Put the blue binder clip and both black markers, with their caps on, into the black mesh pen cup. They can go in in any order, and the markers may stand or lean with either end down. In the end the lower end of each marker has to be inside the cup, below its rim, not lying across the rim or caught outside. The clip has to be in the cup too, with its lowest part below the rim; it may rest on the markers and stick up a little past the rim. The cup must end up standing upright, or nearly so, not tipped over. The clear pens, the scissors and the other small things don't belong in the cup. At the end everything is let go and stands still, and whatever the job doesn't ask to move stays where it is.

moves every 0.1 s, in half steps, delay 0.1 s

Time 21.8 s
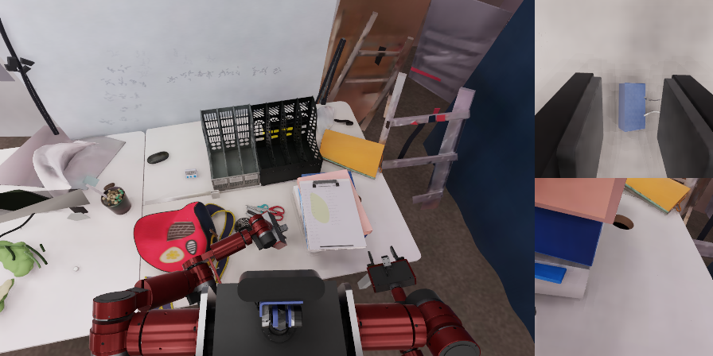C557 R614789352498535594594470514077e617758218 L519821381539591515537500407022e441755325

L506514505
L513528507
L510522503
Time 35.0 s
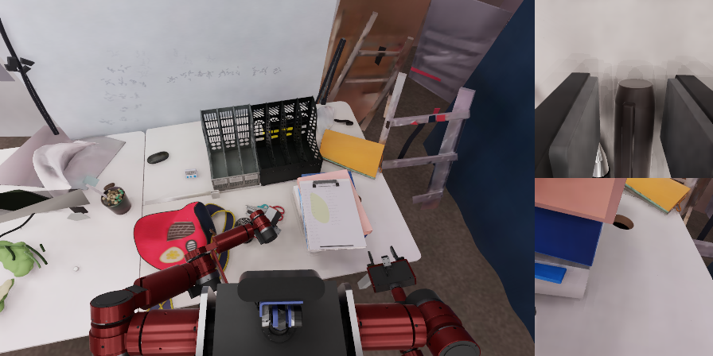C557 R614789352498535594594470514077e617758218 L509826390524595519451529418022e444746330

L500500500500500500493
L500500500500500500493
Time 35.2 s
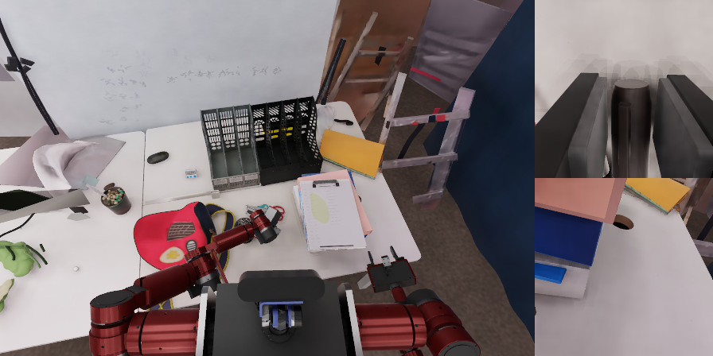C557 R614789352498535594594470514077e617758218 L509826390524595519450529418018e444746330

L500500500500500500493
hold
L502476503499496496490
L503452508498492491490
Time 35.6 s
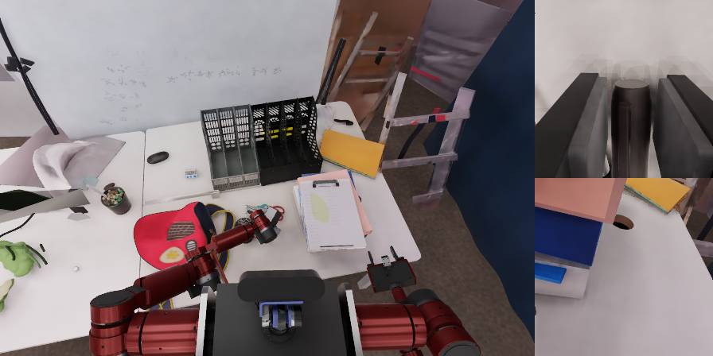C557 R614789352498535594594470514077e617758218 L509825390525595519451529418018e443746331

L505420519499474473490
L508390529500460457490
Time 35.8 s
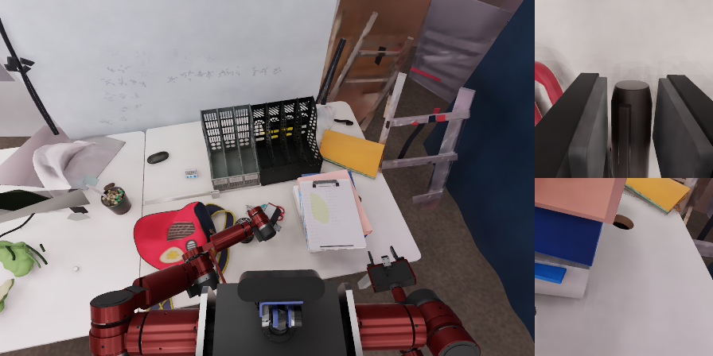C557 R614789352498535594594470514077e617758218 L510818391530593520458532415018e440749331

L494386532498454451490
L489380534496450445490
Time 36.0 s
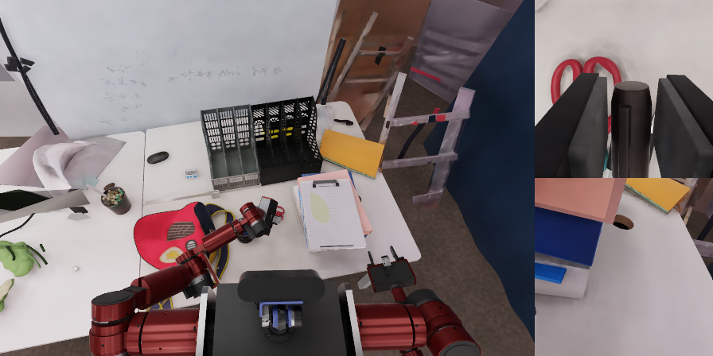C557 R614789352498535594594470514077e617758218 L511805395542587526480537409018e434755330

L473386531496448442490
L460394526496446442490
